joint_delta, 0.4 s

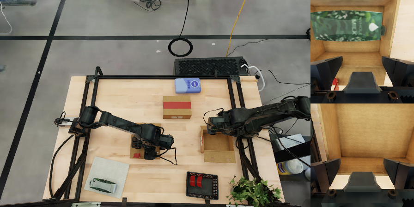R joints 3 64 31 -57 -1 94, -11 -320 52, -2 -2 -100, 1 100 -2, 79. L joints -10 123 96 -63 -1 80, -85 62 64, 0 0 -100, -3 -100 0, 79. Camera -290 16 1059, 41 2 -91, 1 -100 -2

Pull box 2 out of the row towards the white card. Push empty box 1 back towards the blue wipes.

R190549529521510186501 L458541570472506452501
